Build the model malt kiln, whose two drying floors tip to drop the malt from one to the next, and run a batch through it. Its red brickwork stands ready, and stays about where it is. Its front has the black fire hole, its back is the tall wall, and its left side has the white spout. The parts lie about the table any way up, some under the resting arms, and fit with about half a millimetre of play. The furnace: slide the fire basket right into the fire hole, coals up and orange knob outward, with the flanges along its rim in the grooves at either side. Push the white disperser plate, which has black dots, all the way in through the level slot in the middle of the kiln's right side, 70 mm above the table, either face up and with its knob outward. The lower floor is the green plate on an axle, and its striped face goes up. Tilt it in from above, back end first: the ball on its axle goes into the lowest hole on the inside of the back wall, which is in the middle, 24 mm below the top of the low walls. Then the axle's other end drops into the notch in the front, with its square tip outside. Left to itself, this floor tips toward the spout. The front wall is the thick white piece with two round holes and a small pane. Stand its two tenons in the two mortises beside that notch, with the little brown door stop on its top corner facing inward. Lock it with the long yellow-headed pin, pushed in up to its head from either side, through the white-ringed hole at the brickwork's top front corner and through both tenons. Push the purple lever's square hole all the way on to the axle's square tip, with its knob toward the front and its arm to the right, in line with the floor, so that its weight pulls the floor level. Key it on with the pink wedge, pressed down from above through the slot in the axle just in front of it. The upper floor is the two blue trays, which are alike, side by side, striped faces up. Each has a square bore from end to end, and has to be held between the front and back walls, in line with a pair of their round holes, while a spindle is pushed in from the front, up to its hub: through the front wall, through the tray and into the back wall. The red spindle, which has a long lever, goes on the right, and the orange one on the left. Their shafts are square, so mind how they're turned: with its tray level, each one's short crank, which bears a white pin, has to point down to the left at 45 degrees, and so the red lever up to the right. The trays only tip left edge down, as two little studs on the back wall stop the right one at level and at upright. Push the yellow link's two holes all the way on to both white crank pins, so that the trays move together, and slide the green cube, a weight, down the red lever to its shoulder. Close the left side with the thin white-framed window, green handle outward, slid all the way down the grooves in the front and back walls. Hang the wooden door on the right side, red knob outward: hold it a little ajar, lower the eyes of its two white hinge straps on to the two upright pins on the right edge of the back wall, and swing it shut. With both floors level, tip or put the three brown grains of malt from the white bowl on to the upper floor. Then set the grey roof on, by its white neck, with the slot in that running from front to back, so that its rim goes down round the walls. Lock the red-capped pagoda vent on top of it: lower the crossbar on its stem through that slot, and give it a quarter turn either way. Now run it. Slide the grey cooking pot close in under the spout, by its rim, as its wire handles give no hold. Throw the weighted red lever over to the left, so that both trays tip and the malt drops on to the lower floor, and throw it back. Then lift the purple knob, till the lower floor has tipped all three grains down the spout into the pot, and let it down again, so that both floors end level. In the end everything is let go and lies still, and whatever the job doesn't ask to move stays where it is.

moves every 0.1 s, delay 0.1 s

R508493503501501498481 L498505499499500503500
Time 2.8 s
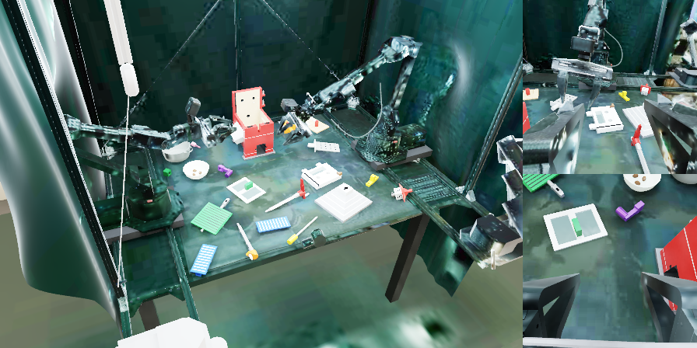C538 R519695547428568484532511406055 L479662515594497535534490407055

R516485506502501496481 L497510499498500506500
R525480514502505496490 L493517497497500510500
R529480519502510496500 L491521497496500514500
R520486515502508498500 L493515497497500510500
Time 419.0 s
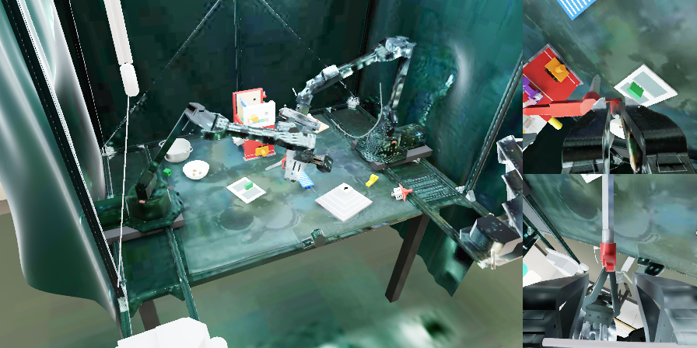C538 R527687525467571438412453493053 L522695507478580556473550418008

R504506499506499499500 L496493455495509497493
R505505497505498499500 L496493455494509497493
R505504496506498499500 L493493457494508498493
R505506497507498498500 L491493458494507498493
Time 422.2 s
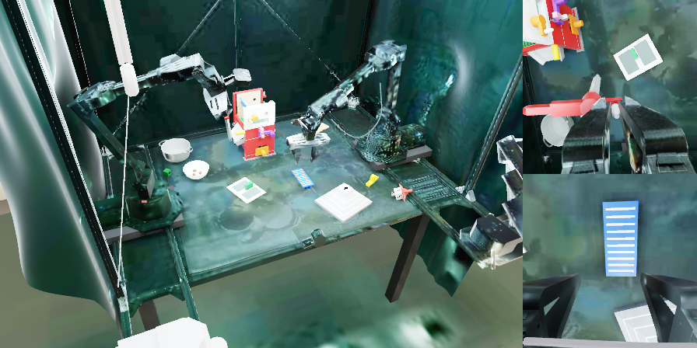C538 R541711532489599510405493468054 L471650512530587540520535408008

R504514499512497498500 L493525490510520501493
R502509498509498499500 L499520492507514502493
R500508498506499499500 L501519493506512503493
R498509499504499500500 L501519494506512503493
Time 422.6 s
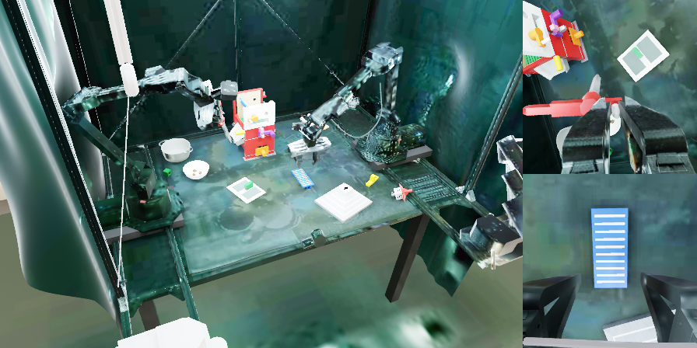C538 R542715533492598520406499467054 L467655510539582541505543410008

R498510499504498500500 L501519493506512503493
R499507498503498500500 L502516494504509503493
R500507497 L504513494503507503493
R500508498 L504513495503506503493
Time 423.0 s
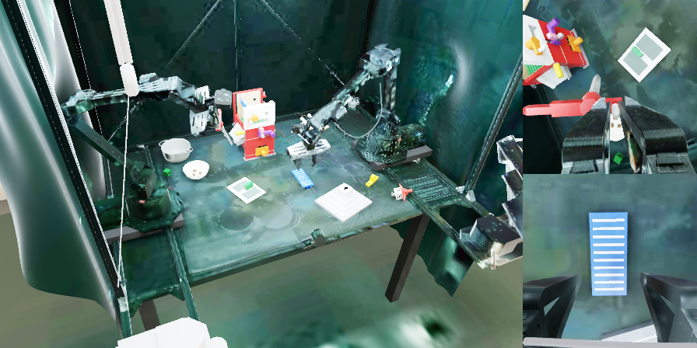C538 R542718533492597523406500466054 L465658509543580541496548412008

R500510499 L504513495503506503493
R501511500502499499500 L504513495503506503493
R502511501 L505513495503507504493
R503509502 L506510496503505504493
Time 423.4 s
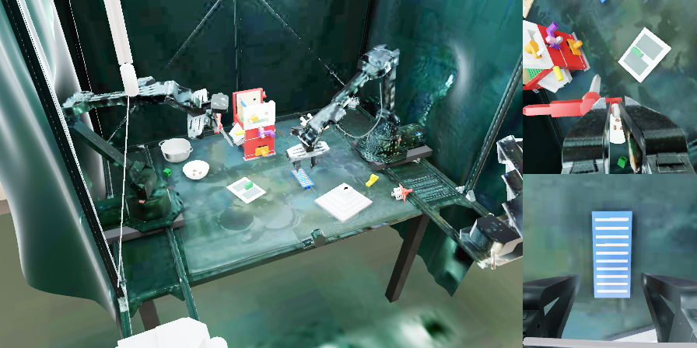C538 R541720533491597523406500466054 L464660509546578541492550414008

R503506501 L506509496502503504493
R502504501 L507508496501503504493
R502504500 L507507496501502504493
R502504500 L506508497500502504493
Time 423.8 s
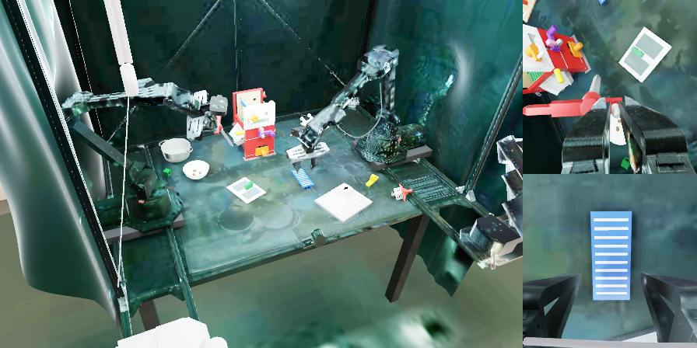C538 R541721533492597523406500466054 L464660508547578542491551415008

R502503500 L507508497500502504493
R502502500 L505505498
R502501499 L503504499
R502501499 L502502500
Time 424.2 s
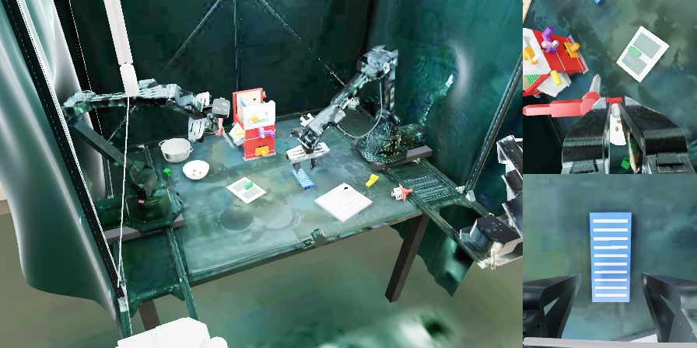C538 R541721534492597524406500466054 L466662508545579541488551415007

R501500499
hold
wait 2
R500503501
R499506502
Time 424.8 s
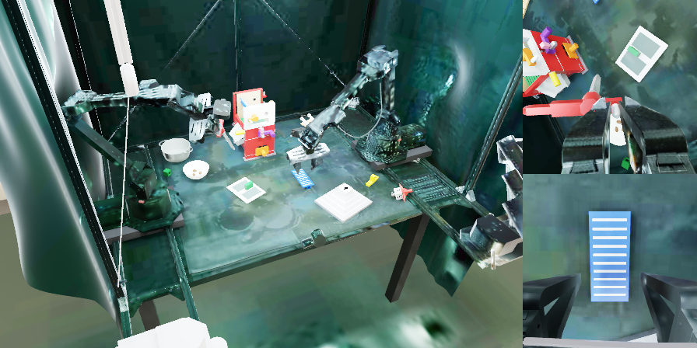C538 R542722534492597524406501465054 L466662508545580541487551415007

R499507502
R498508503
R498508503
R497507503
